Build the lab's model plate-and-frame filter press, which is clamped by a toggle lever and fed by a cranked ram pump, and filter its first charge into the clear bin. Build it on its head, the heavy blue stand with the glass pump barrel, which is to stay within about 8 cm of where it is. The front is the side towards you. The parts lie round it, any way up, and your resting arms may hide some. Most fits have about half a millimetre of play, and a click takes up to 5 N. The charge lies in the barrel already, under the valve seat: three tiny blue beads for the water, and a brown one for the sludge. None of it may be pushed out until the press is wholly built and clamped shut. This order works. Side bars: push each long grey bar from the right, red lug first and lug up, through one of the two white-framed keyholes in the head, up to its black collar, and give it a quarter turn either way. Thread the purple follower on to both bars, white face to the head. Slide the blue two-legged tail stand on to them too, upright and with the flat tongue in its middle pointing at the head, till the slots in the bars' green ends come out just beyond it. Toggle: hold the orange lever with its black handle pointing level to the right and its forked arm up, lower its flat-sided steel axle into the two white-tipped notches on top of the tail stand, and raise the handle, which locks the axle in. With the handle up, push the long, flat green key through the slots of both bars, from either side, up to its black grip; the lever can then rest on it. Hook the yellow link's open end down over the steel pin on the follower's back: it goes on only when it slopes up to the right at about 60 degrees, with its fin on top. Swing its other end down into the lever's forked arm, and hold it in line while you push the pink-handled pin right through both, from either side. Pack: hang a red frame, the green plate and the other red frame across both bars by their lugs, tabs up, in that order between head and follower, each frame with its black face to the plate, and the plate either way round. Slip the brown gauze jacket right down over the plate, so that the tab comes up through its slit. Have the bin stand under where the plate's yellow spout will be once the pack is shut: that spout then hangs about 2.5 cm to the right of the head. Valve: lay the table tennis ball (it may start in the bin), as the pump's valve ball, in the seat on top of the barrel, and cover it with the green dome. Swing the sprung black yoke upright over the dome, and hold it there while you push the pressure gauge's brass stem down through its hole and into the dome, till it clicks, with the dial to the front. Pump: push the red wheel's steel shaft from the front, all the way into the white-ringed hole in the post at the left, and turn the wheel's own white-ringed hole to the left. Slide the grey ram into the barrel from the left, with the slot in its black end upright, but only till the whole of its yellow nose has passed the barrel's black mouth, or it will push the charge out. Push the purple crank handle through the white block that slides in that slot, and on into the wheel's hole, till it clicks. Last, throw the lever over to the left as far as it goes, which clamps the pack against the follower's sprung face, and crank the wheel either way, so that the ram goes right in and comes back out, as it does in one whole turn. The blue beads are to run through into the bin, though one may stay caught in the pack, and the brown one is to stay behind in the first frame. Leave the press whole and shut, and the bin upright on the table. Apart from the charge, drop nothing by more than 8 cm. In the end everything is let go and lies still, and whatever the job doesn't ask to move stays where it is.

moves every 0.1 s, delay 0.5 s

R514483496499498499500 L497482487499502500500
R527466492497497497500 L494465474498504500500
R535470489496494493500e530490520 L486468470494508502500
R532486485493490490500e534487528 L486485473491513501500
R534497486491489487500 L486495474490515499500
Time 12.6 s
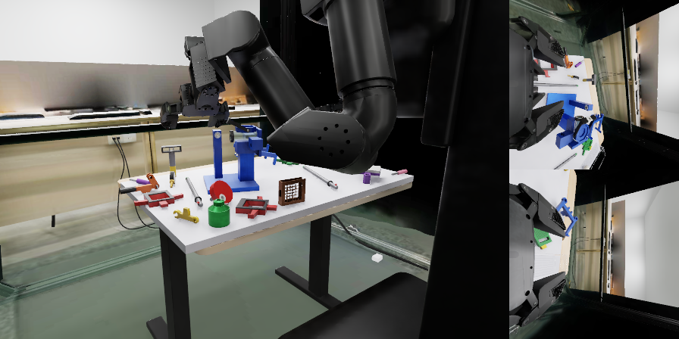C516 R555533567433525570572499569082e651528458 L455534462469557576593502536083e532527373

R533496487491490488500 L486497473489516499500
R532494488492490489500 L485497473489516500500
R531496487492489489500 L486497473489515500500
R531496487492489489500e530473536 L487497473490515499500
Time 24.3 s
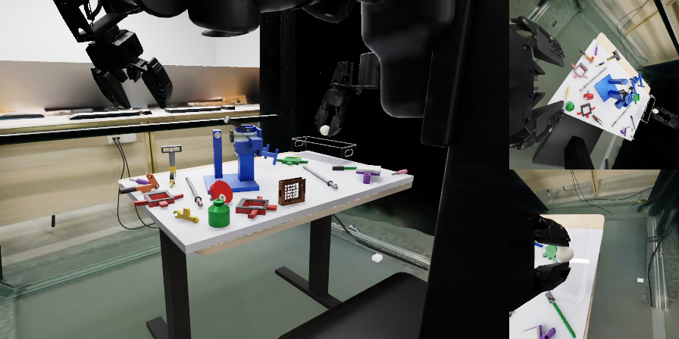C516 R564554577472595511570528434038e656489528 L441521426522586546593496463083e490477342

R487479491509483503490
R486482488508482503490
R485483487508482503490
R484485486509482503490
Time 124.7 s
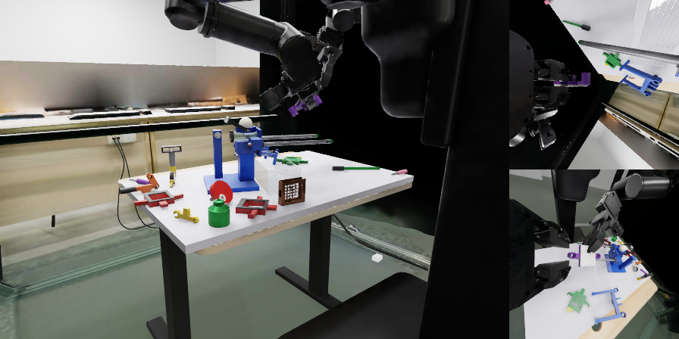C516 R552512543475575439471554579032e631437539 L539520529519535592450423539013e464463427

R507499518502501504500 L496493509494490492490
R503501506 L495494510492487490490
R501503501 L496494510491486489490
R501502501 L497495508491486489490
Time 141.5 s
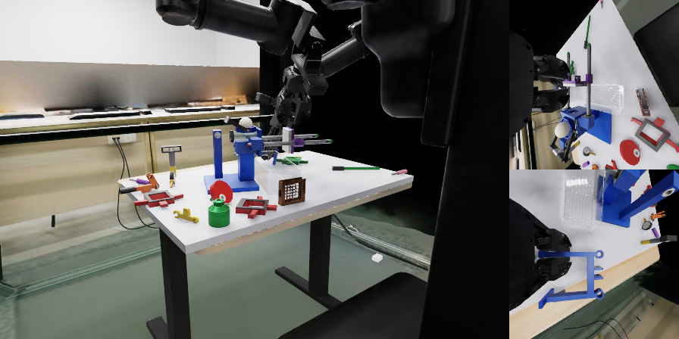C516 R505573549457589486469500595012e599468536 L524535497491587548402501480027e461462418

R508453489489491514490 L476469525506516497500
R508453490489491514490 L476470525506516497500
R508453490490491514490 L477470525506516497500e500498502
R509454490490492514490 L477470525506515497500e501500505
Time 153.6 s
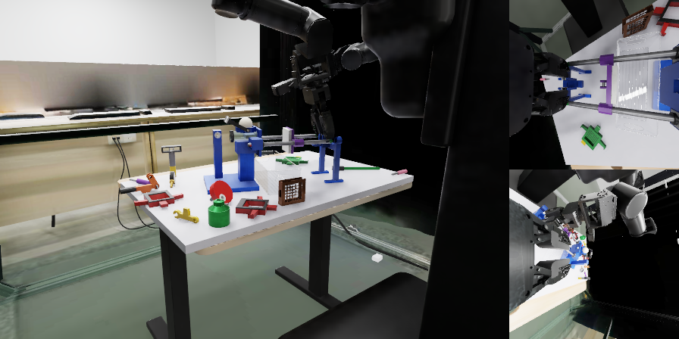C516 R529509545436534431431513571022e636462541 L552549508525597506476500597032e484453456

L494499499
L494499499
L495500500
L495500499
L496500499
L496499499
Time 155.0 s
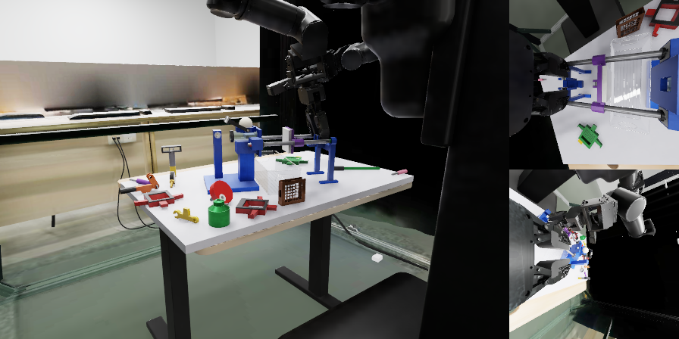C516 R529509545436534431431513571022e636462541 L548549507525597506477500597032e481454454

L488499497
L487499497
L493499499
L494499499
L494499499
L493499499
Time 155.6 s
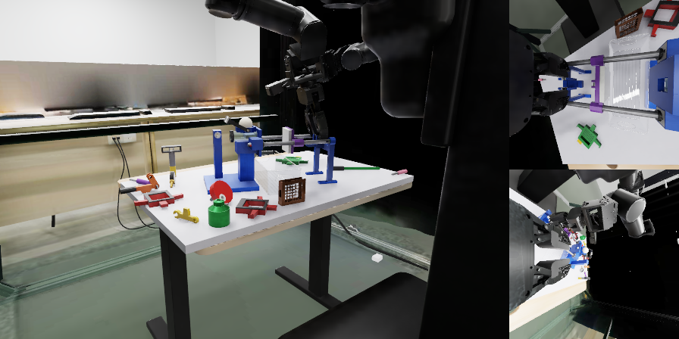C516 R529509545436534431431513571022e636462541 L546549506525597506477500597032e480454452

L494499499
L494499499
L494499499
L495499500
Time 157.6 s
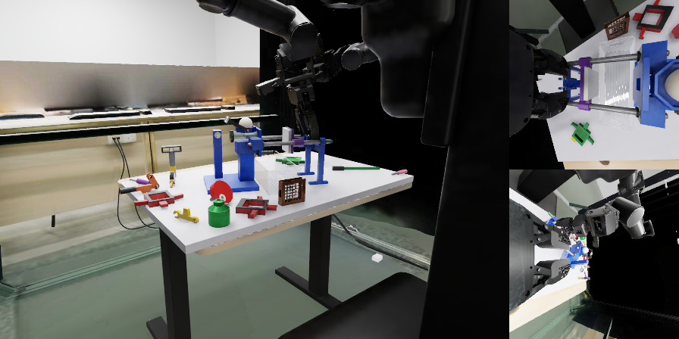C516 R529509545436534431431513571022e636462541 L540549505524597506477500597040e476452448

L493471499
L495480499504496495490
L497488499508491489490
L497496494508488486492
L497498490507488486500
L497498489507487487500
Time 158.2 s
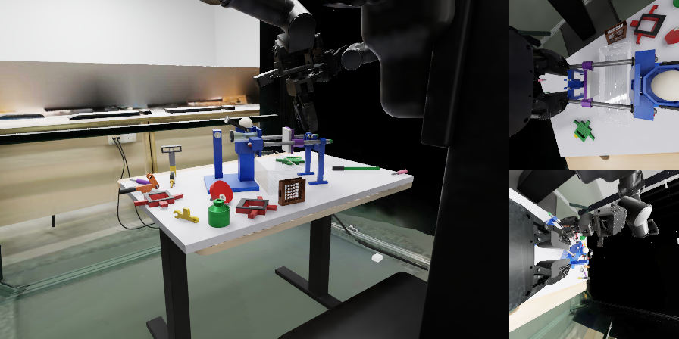C516 R529509545436534431431513571022e636462541 L538542504525597505477500597040e474449445

L496499488507487487500
L496499488507487487500
L495500488507487487500
L494500487507486487500
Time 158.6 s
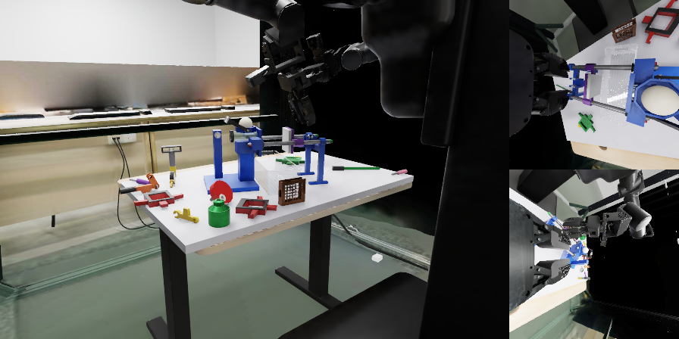C516 R529509545436534431431513571022e636462541 L536537504536591519465494593031e467451432

L491500485506486488500
L488501484506486489500
L486502484506485489500
L482503481505484489500
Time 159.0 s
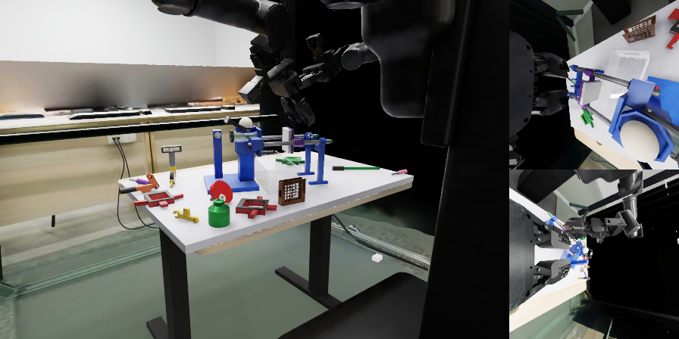C516 R529509545436534431431513571022e636462541 L535536500546580537447492584031e461459412

L479503480504484489500
L473503479503484491500
L470503479502484492500
L479503485501489495500
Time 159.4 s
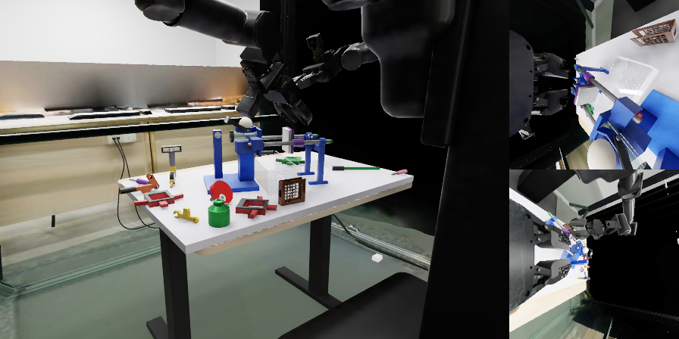C516 R529509545436534431431513571022e636462541 L531534496549567555430493571030e460464391

L479504485501489495500
L474501483502487494500
L475504483500488495500
L475504484501488495500
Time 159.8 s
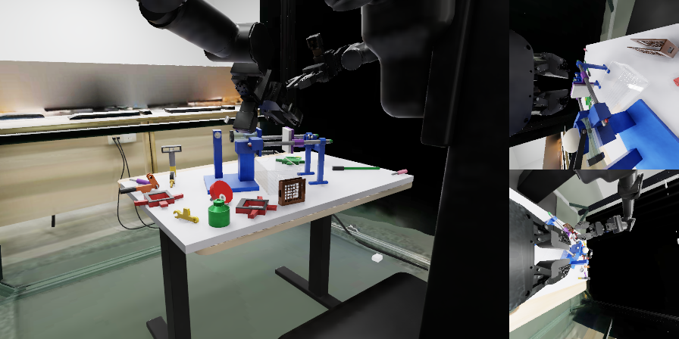C516 R529509545436534431431513571022e636462541 L521534489543556570415499553030e466465371

L471502483502487494500
L473505484500488495500
L474504486500488495500e509488489
L474501487501488495500e508488491
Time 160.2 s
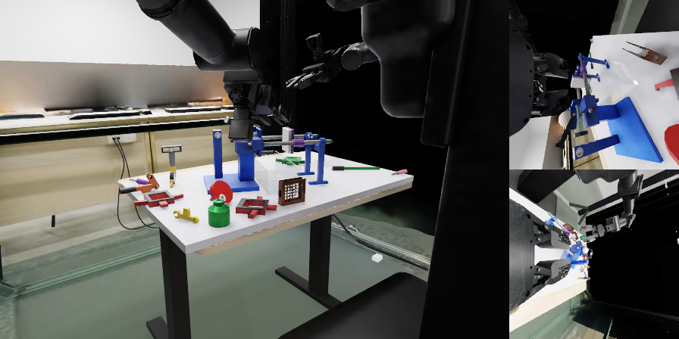C516 R529509545436534431431513571022e636462541 L511534484535551579408504538030e472462358

L473504486500489496500
L485503492499493498500
L488503494499494498500
L488502495500494497500
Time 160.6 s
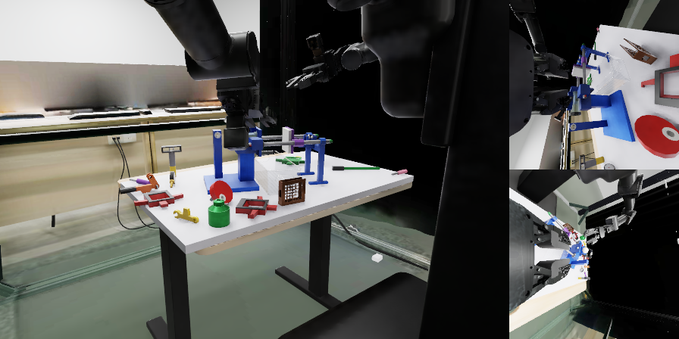C516 R529509545436534431431513571022e636462541 L501534478525547585403510522030e478459350

L487502495500494498500
L489503495499495498500
L492502496499497498500
L493502497500497499500
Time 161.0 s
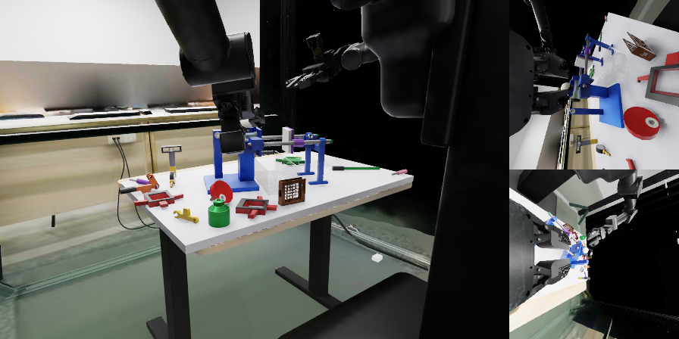C516 R529509545436534431431513571022e636462541 L492534475515545588402514510030e480456348

L494502498
L494502497499497499500
L494502497499497499500
L494501498500497499500
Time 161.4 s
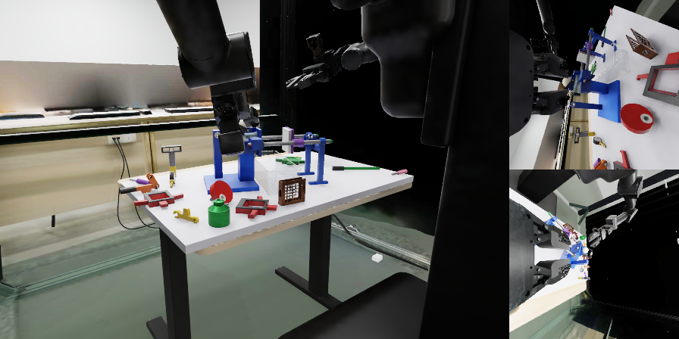C516 R529509545436534431431513571022e636462541 L488534473510545589402517503030e481455346

L497501499
L499502498
L500502499
hold
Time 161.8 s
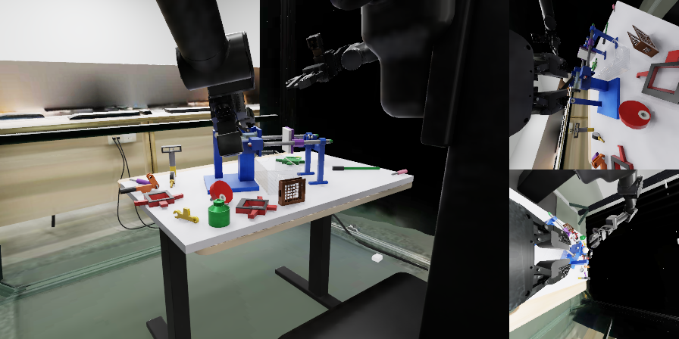C516 R529509545436534431431513571022e636462541 L485534472507544589402518499030e482455346

hold
hold
hold
hold
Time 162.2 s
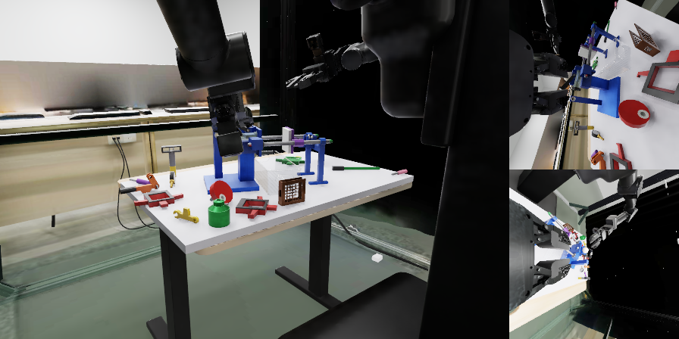C516 R529509545436534431431513571022e636462541 L484534472506544590402519497030e482455346

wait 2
L486500495498495498500
L471499490497489497500
L467498490497488498500
L467497491497487498500
L465498491496485497500
L473497493497489498500
L474498495498488498500
L468500494497484497500e497495503
L466502494496482496500e494496505
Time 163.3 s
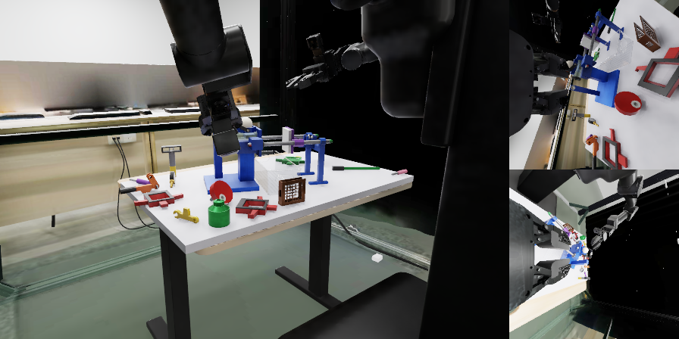C516 R529509545436534431431513571022e636462541 L474535468495548588404523482030e485453344

L468504495495483495500
L471505497496483495500
L471504499496482496500
L474505501496482496500
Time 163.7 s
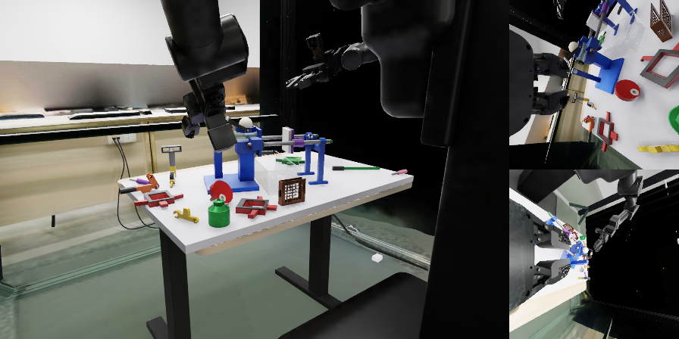C516 R529509545436534431431513571022e636462541 L462536465480553582411526462030e486452343

L475505503496483496500
L477506504496483496500
L477506504497482497500
L478507504497482496500
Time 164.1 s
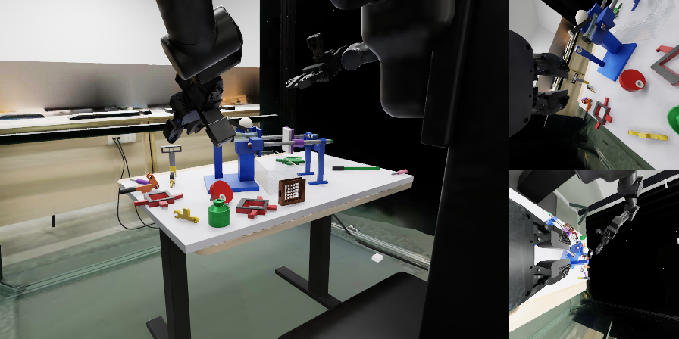C516 R529509545436534431431513571022e636462541 L449539461464561571426528439030e483452345

L478508503496483496500
L477508504496483496500
L477506505497482496500
L478507505497482496500
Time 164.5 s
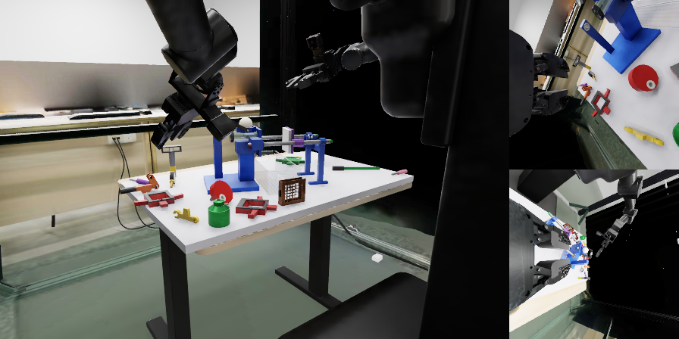C516 R529509545436534431431513571022e636462541 L437543461450569553450526418030e477458352

L478507505496482496500
L480508507496482496500
L481509508497482496500
L484511509497482496500
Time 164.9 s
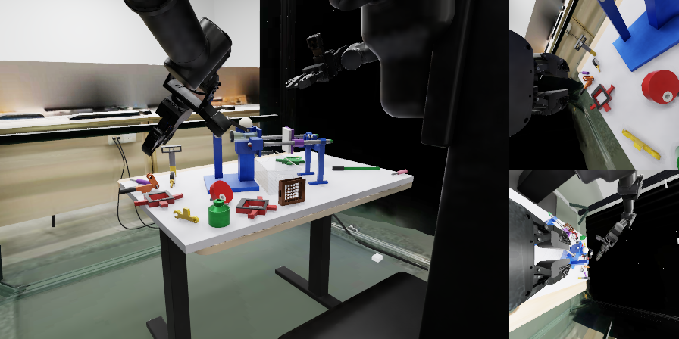C516 R529509545436534431431513571022e636462541 L430547460444575536471523407030e471462360

L485512509496482496500
L488513512496482496500e496522539
L489513513496482496500e499523541
L494517513497483496500
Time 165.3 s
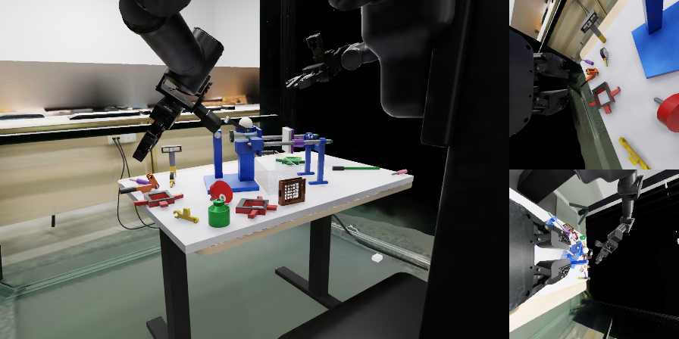C516 R529509545436534431431513571022e636462541 L421552461442580515498517402030e465468373

L496516512497485496500
L498512511498489497500
L498508509498491498500
L499506508499493499500
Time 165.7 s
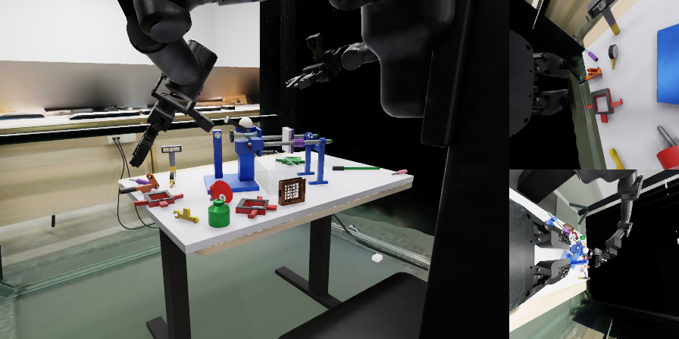C516 R529509545436534431431513571022e636462541 L416557463446584495525510404030e462474388

L500505508499494499500
L500504506499495499500
L499503506500496499500
L499502505500496499500
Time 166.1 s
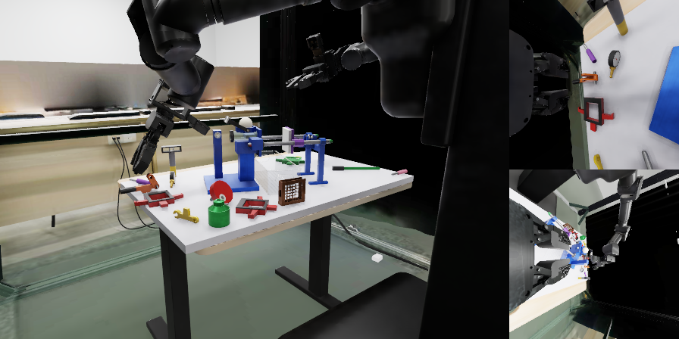C516 R529509545436534431431513571022e636462541 L414564467452586481543504410030e463481402

L499502505500496499500
L500502506500496499500
L499500505
L499498503
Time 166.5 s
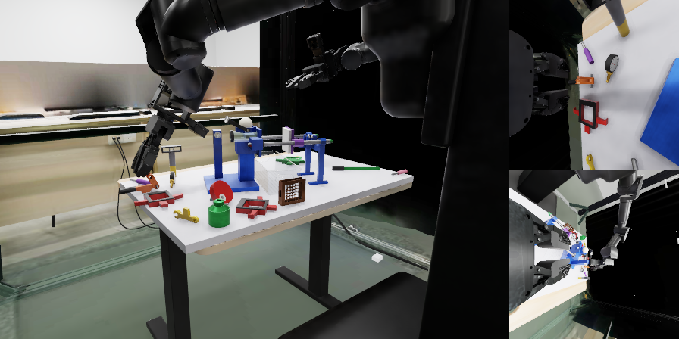C516 R529509545436534431431513571022e636462541 L414567469456586475550501414030e464483409

L499498502
L499498502
L499498502
L499498502
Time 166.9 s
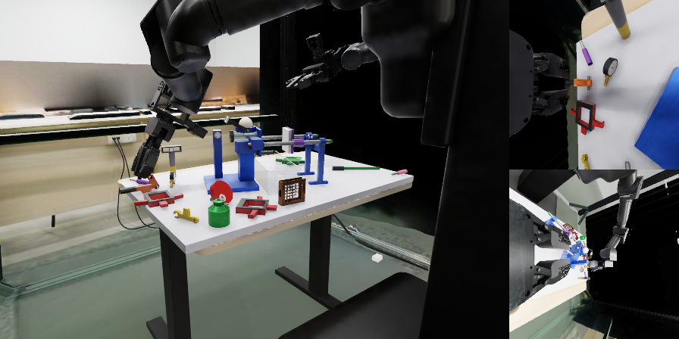C516 R529509545436534431431513571022e636462541 L414569470458586472555499416030e465484413

L499498502
L499498502
L499498501
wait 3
L496509498
L492517496500501500500
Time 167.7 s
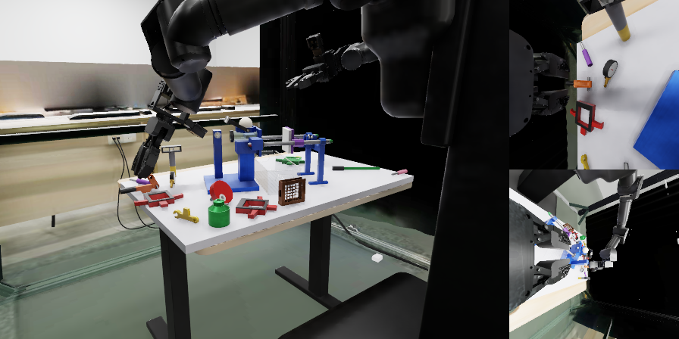C516 R529509545436534431431513571022e636462541 L414568470458587472555500417030e465484413

L492521493
L496516495
L497512496
L497511497
L497510496
L498509497
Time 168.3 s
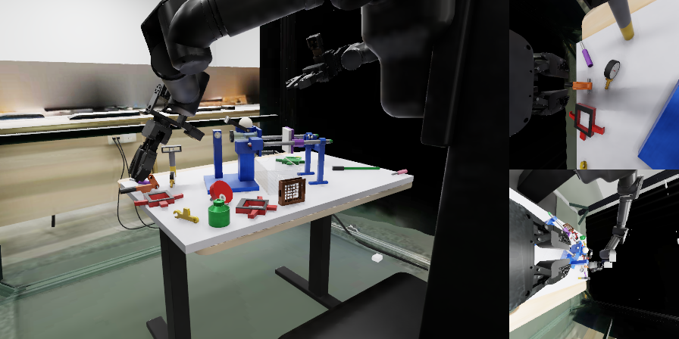C516 R529509545436534431431513571022e636462541 L412572470458587473555501416030e466485414

L498507498
L499507498
L499506498
L499506498
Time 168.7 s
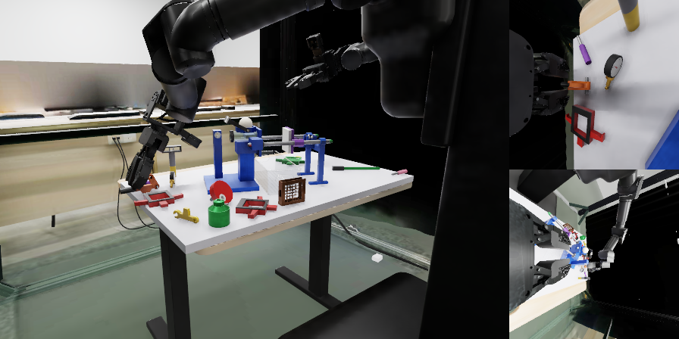C516 R529509545436534431431513571022e636462541 L410576468458587473555500416030e467487414

L499506498
L500505499500501500470
L501503499500501500470
L501502499499501500478
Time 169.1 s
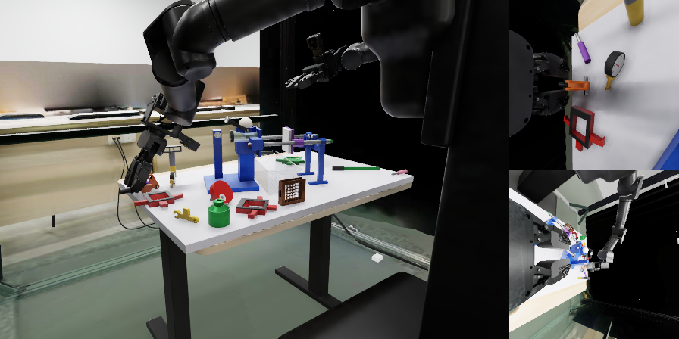C516 R529509545436534431431513571022e636462541 L409578468458586473555500416030e467488415

L501502499499500500486
L500501499500500500486
L500501499500500500486
L501502499
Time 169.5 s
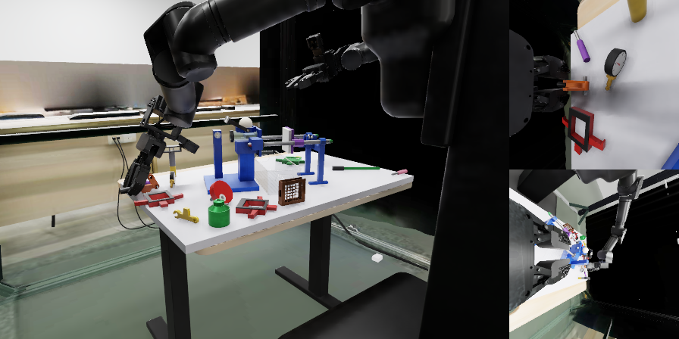C516 R529509545436534431431513571022e636462541 L408579467458587473555500416019e468489415

L501502499
L501502499
L501502499
L501502499
